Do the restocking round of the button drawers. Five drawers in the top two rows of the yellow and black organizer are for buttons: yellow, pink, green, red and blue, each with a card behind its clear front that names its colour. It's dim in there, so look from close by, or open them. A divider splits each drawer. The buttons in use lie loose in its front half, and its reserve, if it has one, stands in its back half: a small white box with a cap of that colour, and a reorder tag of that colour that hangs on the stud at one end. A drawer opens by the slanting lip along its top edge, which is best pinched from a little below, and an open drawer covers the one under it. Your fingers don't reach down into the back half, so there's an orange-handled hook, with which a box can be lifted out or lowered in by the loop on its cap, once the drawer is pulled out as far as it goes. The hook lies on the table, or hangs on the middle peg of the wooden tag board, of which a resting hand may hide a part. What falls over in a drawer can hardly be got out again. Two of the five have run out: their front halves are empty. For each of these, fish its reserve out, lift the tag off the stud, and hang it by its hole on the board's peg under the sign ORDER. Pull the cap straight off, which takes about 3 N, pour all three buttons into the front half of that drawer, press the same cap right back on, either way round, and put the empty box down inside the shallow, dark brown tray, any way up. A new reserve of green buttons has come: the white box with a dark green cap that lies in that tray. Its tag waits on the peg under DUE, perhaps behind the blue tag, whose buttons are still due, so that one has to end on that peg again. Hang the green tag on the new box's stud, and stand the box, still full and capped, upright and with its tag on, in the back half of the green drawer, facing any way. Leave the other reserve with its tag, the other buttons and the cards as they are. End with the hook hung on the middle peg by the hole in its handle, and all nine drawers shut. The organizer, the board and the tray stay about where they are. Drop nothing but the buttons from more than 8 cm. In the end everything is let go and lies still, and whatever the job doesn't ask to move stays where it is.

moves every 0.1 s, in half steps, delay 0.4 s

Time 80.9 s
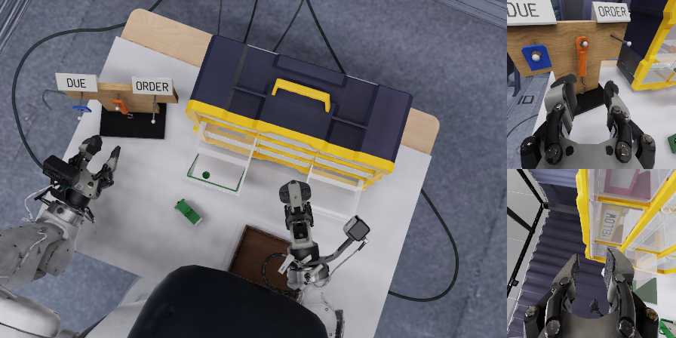C580 R522774296486482597509598520035e523755162 L430810321548500588588493452036e377735248

L503500516501500504500
L502500514
L500500515
L501500516503498501500
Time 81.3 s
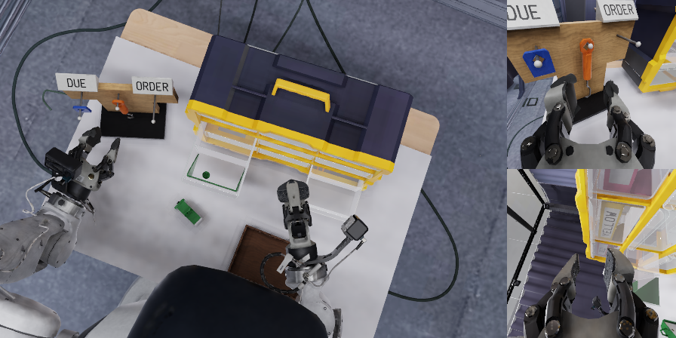C580 R522774296486481597507598520035e523755162 L429810326547500588588497453036e379736249

L502502514
L502500508
hold
hold
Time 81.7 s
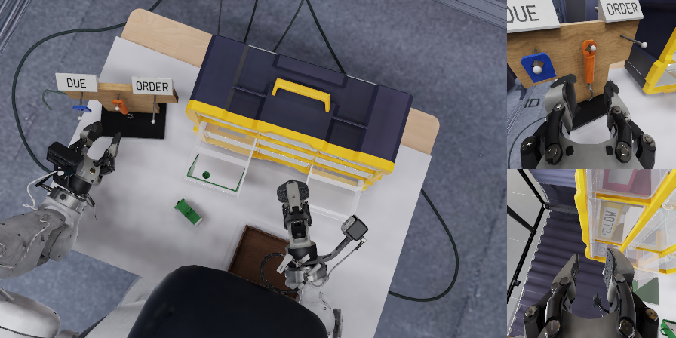C580 R522774296486481597507598520035e523755162 L430810329547500588588499453036e379737251

hold
Re528504495
Re558510492
Re572510494
